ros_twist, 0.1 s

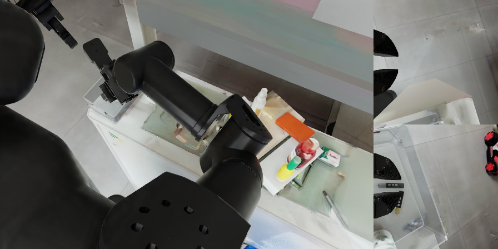R 356 210 30, 24 53 -81, 93 -38 2, 19. L 407 389 126, 23 2 -97, -27 -96 -8, 20. Camera 35 -246 706, 43 24 -87, 49 -87 0

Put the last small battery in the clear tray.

right_twist: {linear: {x: 0.000, y: -0.002, z: 0.014}, angular: {x: 0.00, y: 0.00, z: 0.00}}
right_gripper: {position: 0.020}
left_twist: {linear: {x: 0.000, y: 0.000, z: 0.000}, angular: {x: 0.00, y: 0.00, z: 0.00}}
left_gripper: {position: 0.020}
